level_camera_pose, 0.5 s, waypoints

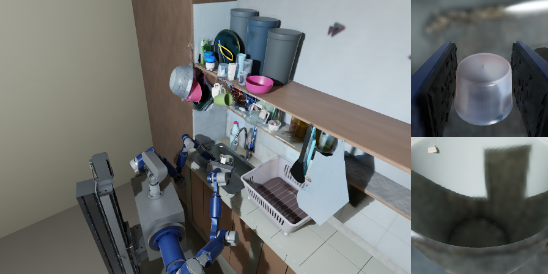R 133 1010 1190, 35 38 86, 92 0 -38, 76. L 49 1129 1386, 58 77 28, 45 -1 -89, 31. Base. Head 13 15. Camera 765, 0 56 83, 100 0 0
R533753548535538586592500462076 L512782597558577528545499411031 B500500500 E500500

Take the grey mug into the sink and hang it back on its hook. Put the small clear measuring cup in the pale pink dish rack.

R532725543532520592594507466071 L516757582574565519526499403026
